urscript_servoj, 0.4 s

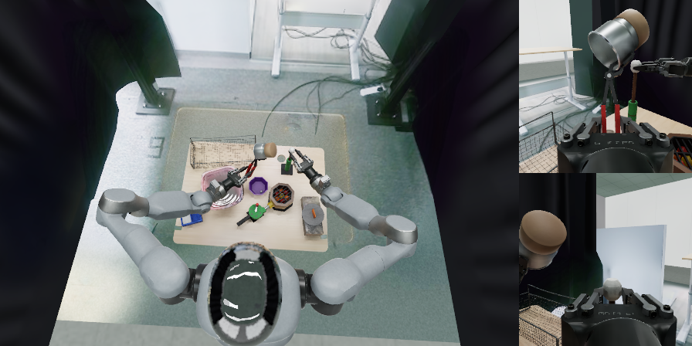R joints -9 37 -75 83 71 39 0, 610 -156 246, 79 61 -3, 61 -79 -1, 27. L joints -1 -37 93 -99 -68 -30 -16, 522 42 207, 69 -69 -24, -71 -71 1, 28. Camera 13 -20 1427, 37 1 -93, 5 -100 1
servoj([-0.1546, 0.6459, -1.3062, 1.4400, 1.2347, 0.6880, 0.0084]) # right
rq_move(186) # right
servoj([-0.0199, -0.6537, 1.6189, -1.7358, -1.1942, -0.5165, -0.2792]) # left
rq_move(185) # left

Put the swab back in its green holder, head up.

servoj([-0.2974, 0.7222, -1.1764, 1.2491, 1.2191, 0.7140, -0.1557]) # right
rq_move(221) # right
rq_move(255) # left
